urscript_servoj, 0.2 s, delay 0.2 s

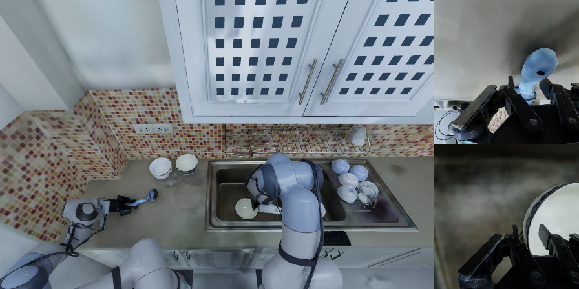R joints 5 38 -1 -133 59 164 -54, 437 -233 -126, -3 23 -97, 2 97 23, 39. L joints -62 -68 117 -120 21 128 103, 413 541 18, 37 -65 -66, 87 50 -1, 46. Camera -103 11 1077, 69 1 -72, 0 -100 -2
servoj([0.0792, 0.6691, -0.0094, -2.3299, 1.0323, 2.8594, -0.9351]) # right
rq_move(142) # right
servoj([-1.0901, -1.1846, 2.0348, -2.1001, 0.3615, 2.2425, 1.7901]) # left
rq_move(122) # left

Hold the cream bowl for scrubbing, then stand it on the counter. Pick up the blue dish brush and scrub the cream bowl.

servoj([0.0783, 0.6713, -0.0087, -2.3282, 1.0323, 2.8596, -0.9360]) # right
rq_move(140) # right
servoj([-1.0888, -1.1840, 2.0342, -2.0976, 0.3632, 2.2404, 1.7898]) # left
rq_move(121) # left
